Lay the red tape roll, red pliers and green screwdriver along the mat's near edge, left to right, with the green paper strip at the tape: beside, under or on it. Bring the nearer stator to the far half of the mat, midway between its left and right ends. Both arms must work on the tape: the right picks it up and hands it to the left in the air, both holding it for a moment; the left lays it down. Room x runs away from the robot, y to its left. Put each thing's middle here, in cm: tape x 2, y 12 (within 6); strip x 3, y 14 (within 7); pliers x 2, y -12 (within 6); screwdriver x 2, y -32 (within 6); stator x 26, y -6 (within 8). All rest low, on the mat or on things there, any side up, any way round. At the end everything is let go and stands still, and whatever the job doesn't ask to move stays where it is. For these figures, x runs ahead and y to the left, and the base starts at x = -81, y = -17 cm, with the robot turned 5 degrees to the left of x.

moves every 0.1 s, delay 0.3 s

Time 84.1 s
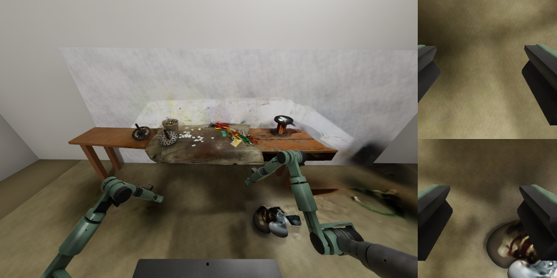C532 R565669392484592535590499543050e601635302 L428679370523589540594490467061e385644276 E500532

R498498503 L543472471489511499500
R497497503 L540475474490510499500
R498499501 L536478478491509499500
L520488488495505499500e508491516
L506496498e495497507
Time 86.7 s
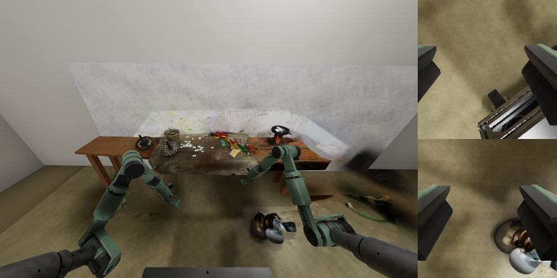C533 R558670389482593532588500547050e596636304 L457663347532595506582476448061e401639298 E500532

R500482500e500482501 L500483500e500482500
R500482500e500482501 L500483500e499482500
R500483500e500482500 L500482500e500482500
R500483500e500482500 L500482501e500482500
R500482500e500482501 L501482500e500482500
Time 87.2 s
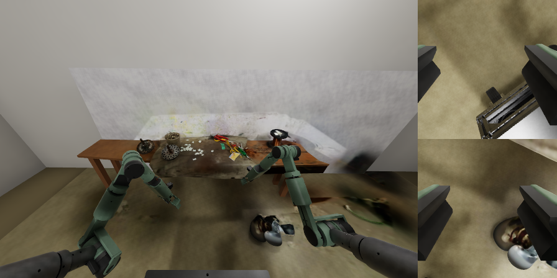C532 R561667391482593532588500547050e599634306 L460661348532595507582476448061e404637299 E500532

R500482500e500482501 L500483500e500482500
R500482500e500482501 L500483500e499482500
R500482500e500482500 L501482500e500482500
R500482500e500482500 L500482500e500482500
R500483500e500482500 L500483500e500482500
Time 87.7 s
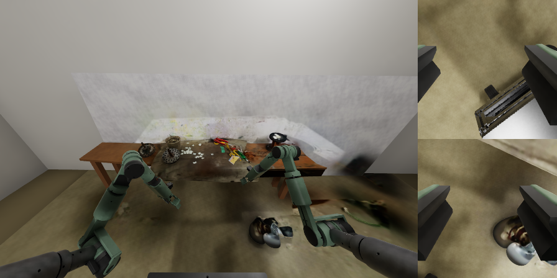C532 R560667389483593533589500546050e597634303 L459661347532595506582476447061e402637299 E500532

R500483500e500482500 L500483500e500482500
R500482500e499482500 L500482500e500482500
R500482500e499482500 L500482500e500482500
R500482500e500482501 L500483500e500482500
R500482500e500482501 L500483500e500482500
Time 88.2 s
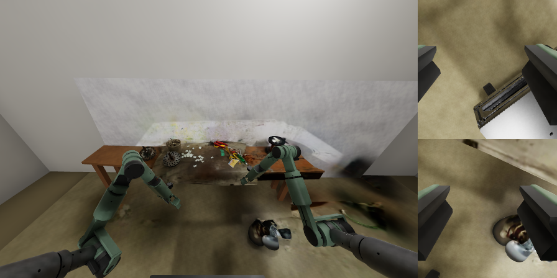C532 R559665389483593533589500546050e595632304 L457659347532595506582476447061e401635299 E500532

R500482500e500482500 L501482500e500482500
R500482500e500481500 L501482500e500482500
R500482500e500482501 L500482500e500482500
R500483500e500483501 L500483500e500483500
R500490500e500490501 L500491500e500490500
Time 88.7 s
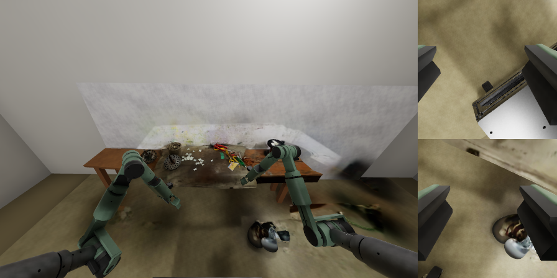C532 R560665390483593533589500546050e597632304 L458658348532595506582476447061e402635300 E500532

R500497500e500496501 L500497500e500497500
Re499499501 Le500499500
Re499499501 Le500499500
Re500499501 Le500500500
hold
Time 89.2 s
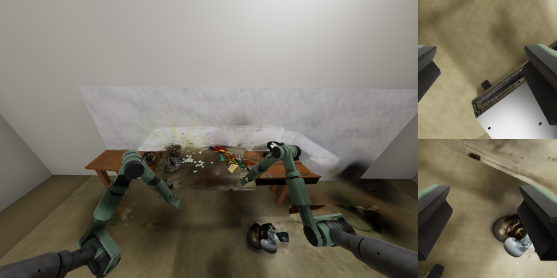C531 R559666394483593533589500546050e595633308 L457660353532595506581476447061e400636305 E500532

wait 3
B505501501
B510502501
B514504501
B518505501
B519506501
B520506501
B520506501
B520506501
B519506501
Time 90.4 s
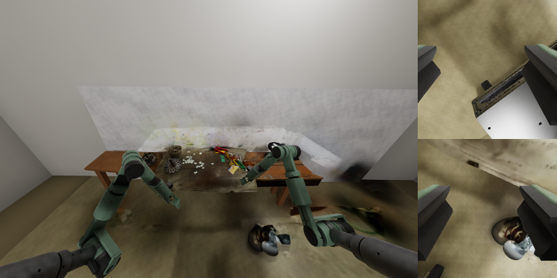C532 R559666387483593533589500546050e596633301 L458660345532595506582476447061e402636297 E500532

B519506501
B519506501
B519506501
B519506501
B519506501
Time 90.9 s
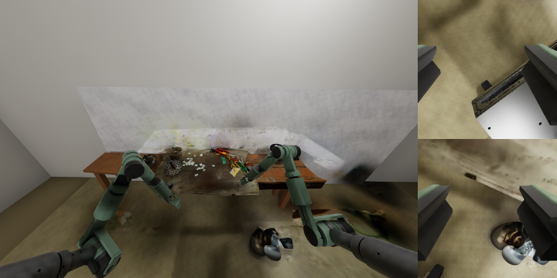C531 R558666392482593532588500547050e596632307 L457659350532595506582476448061e401635301 E500532

B519506501
B519506501
B520506501
B520507501
B520507501
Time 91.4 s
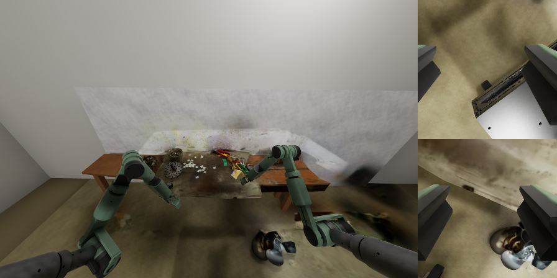C532 R558667391482593532588500547050e595634306 L457661349532595506582476448061e401637300 E500532

B519507501
B519506501
B519506501
B519506501
B519506501
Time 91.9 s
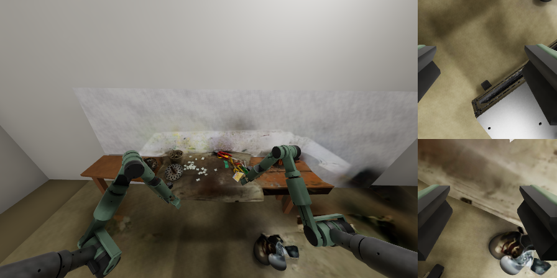C532 R559667393482593532588500547050e596633308 L458660351532595507582476448061e402636302 E500532

B520506501
B520506501
B520506501
B519506501
B519506501
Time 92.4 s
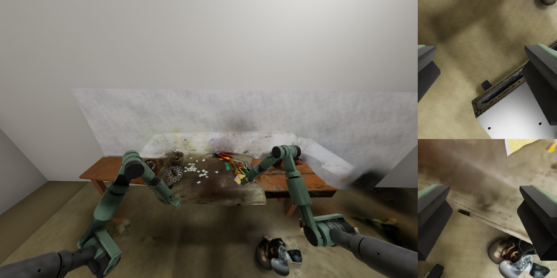C533 R558668389482593532588500547050e596635304 L457662346532595507582476448061e401638298 E500532

B519506501
B519506501
B519506501
B519506501
B519506501
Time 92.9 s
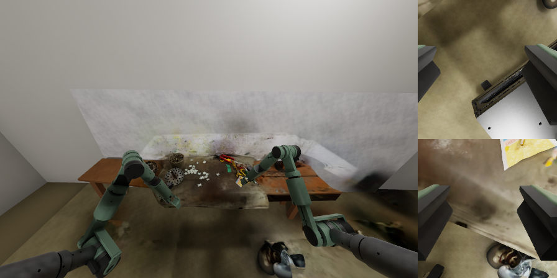C533 R557670387483593533589500546050e594637301 L456664345532595506582476447061e399640297 E500532

B519506501
B520506501
B520506501
B520507501
B520507501
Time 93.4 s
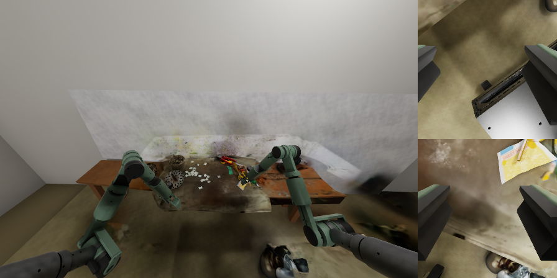C532 R555668389483593533589500546050e592634304 L453661347532595506582476447061e397637299 E500532

B519507501
B519506501
B519506501
B519506501
B519506501
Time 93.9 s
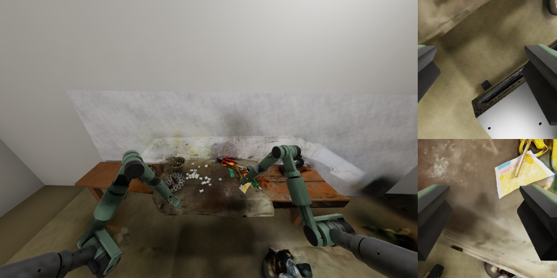C532 R559665392483593533589500545050e595631306 L457658351532595506581476446061e400634303 E500532

B519506501
B519506501
B519506501
B520506501
B520506501
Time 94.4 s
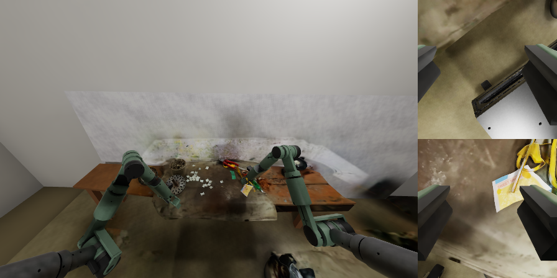C532 R557664390482593532588500547050e594630305 L456657347532595506582476448061e400633299 E500532

B520506501
B520506501
B519506501
B519506501
B519506501
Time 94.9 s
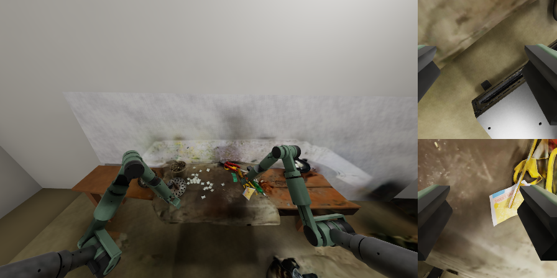C532 R560666392482593533588500547050e598633307 L459660350532595506582476448061e403636301 E500532

B519506501
B519506501
B519506501
B519506501
B519507501
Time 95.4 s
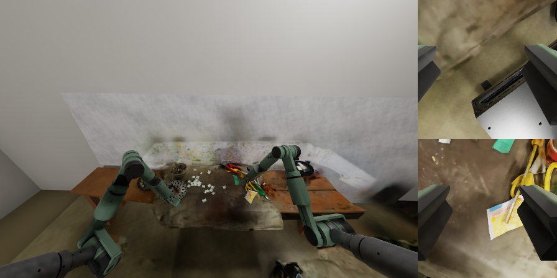C532 R561664393483593533589500546050e598631307 L459658351532595506581476447061e403634303 E500532

B520507501
B520507501
B520506501
B520506501
B519506501
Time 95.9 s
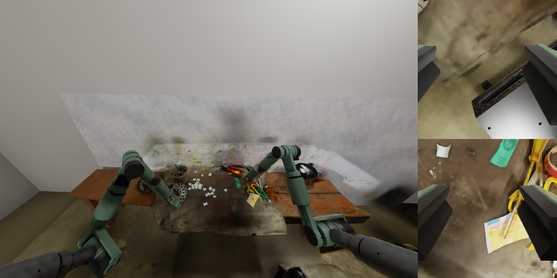C532 R558662389482593532588500548050e596629304 L457656346532595507582476448061e402632297 E500532

B519506501
B519506501
B519506501
B519506501
B519506501
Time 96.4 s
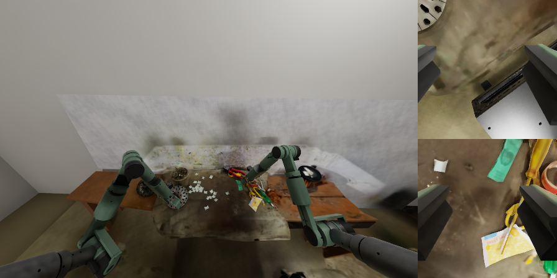C532 R562667388483593533589500546050e599634302 L461661346532595506582476447061e404636297 E500532

B519506501
B519506501
B520506501
B520506501
B520506501
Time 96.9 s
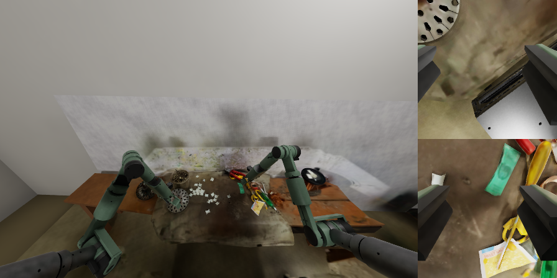C533 R557670389482593532588500547050e595636304 L456663346532595507582476448061e400639297 E500532

B519506501
B519506501
B519506501
B519506501
B519506501
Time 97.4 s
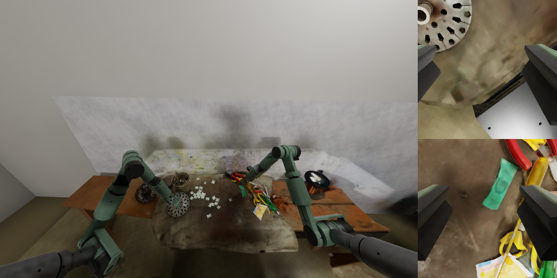C532 R560665393482593532588500547050e597632308 L459659350532595507582476448061e403635301 E500532

B520506501
B520506501
B520506501
B519507501
B519507501
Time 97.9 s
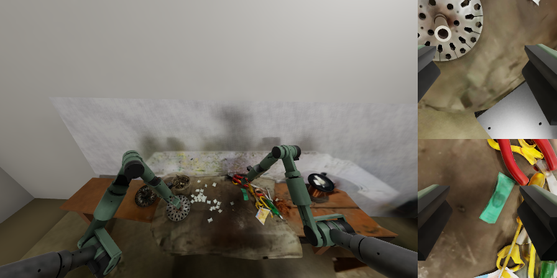C533 R560669391482593532588500547050e598636305 L459663348532595506582476448061e403639300 E500532

B519507501
B519506501
B519506501
B519506501
B519506501
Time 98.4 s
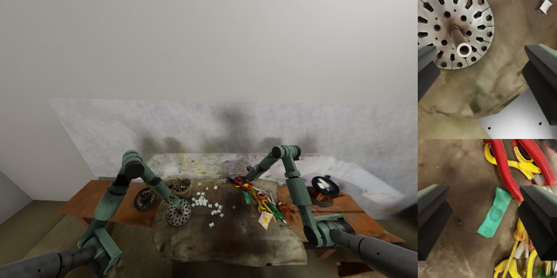C531 R558665392483593533589500546050e594632307 L456659351532595506581476447061e399635303 E500532

B520506501
B520506501
B520506501
B520506501
B519506501
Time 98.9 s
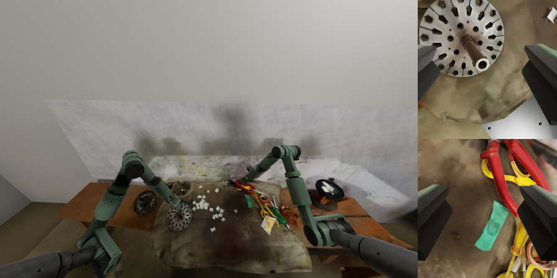C532 R564669392483593533589500546050e601636306 L462663350532595506581476447061e406638302 E500532

B514505500
B509503500
B505502500
hold
hold
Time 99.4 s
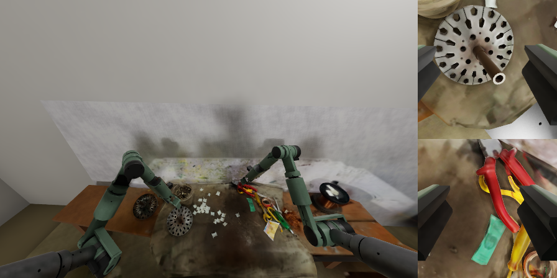C532 R559667391482593533588500547050e597634306 L458661349532595506582476448061e402637300 E500532

hold
hold
R502508502498495498487 L501502494504496503492
R504518503497490497487 L502505487507492506492
R506527504496486497490 L504508478510490509493
R507533505495482496500 L504510475513487512500e502508477
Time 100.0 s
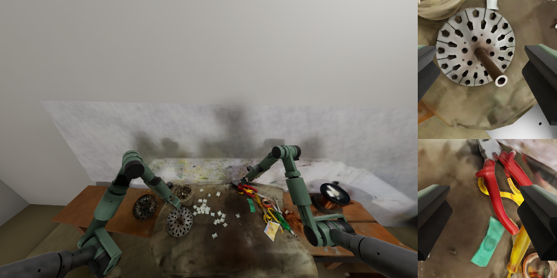C532 R559668391482593532588500548049e597634306 L458661349531595508583478449061e402637299 E500532

R505537506495484496500 L505516478512488511500e497507480
R503539507495486497500 L503522484510490510500
R499535506497492498500 L502528496506495506500
R496529506 L503532506
R496521504 L500525509e482500502
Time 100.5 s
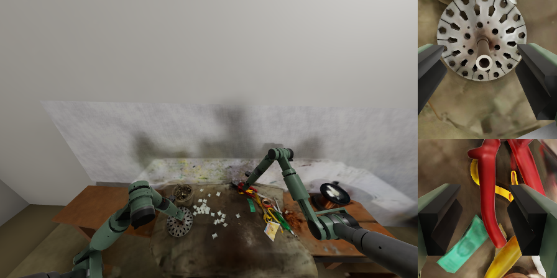C532 R562685393481596519571500571035e602632310 L460667339510594531594501466052e403642289 E500532

R497515502 L500517506e485498506
R498507501 L500508504
L499502501
hold
hold
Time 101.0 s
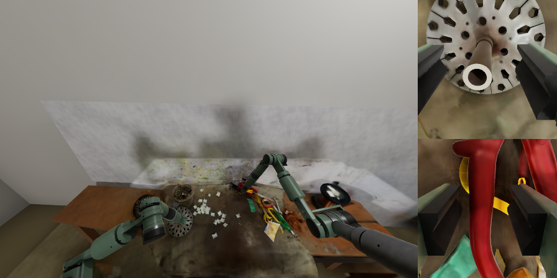C532 R561696396482597517568500573035e601631311 L461679341506594535595506469052e398643285 E500532

R499500499501500501464 L501500500499500499460
R498500498501500501464 L502499501499500499460
R499500498500500501474 L501499501500500500460
R500500500500500500484 L501499501500500500476
R500494499500500500484 L500500500500500499490
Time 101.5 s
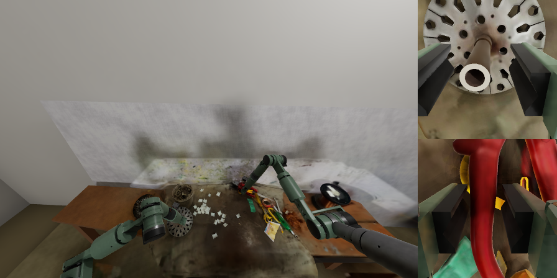C532 R561697396481597517568500573021e601632310 L461680341506594534595505468034e398643285 E500532

R500487498500500500484 L500500500500500499490
R501470489 L506484500500501500490e506493516
R501455481500499500490 L510468500500502500490e515489527
R504466463500495500490 L534473502500508500490
R508480448500493500490 L556485502500513499490
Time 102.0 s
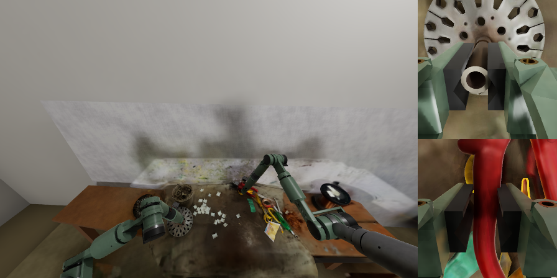C532 R560693394481597517567500574016e602632309 L461679341506594534595505468011e399642287 E500532

R509493439499493500490 L563493510501515499490
R507498439500492500490 L562496520501516499490
R499502438500491500490 L557497531500515499490e519469543
R492503437500491500490 L553497538500515499490e516464547
R485504439500492500490 L548496544501515500490
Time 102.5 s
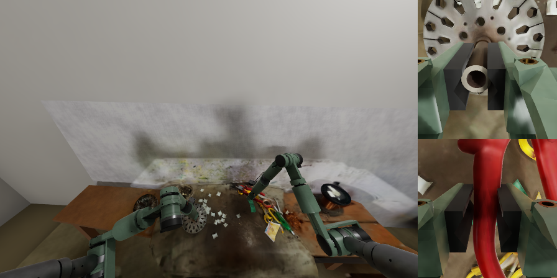C532 R563680371479597516560500580016e607638298 L483671343512594531587505451010e412635300 E500532

R478505441499492500490 L547496545501514499490
R473506444499492500490 L548495545500513499490
R470506445500492500490 L547496545500513499490e527453531
R470510448500492500490 L537506535500510499490e519463523
R472513451500492500490 L525516526501507499491
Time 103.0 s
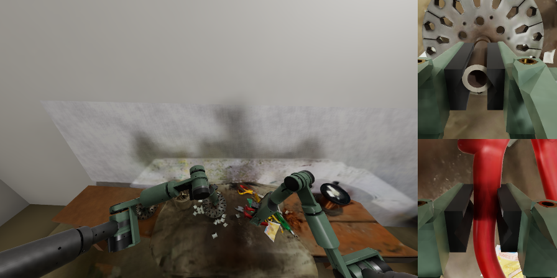C532 R556682339477597512547500588016e610646278 L509672364520594526570505428010e423619318 E500532

R483522470500496500490 L512519512500503499491
R493531487 L506516502
R499527496 L502509499e496494505
R500519498 L501502500e495490509
R500509500 L501497502
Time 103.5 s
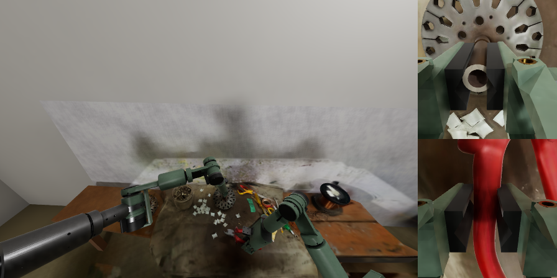C532 R543689317476596510536500593016e607649262 L523678377524594523559505420010e433606325 E500532

R501503499
R500500500
hold
hold
hold
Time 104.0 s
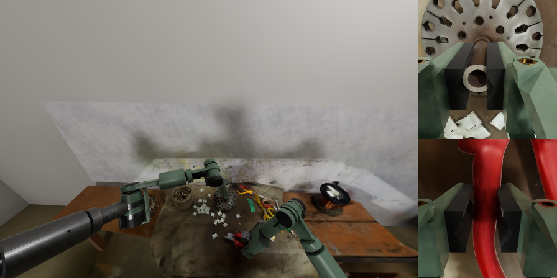C532 R543697317476597509537500593016e609650258 L524680376525594523558505419010e432605326 E500532

R500499500500499500540 L500500500500500500540
R500499500500499500540 L500499500500500500540
R500494500499502500540 L499493498500500500540
R500489500499504500521 L496490496500500500540e492491510
R501474503499511499507 L491472493500500500527e485486516
R502462504498517499500 L486456490500500501518
R505465515498520499500 L474458486496496497507
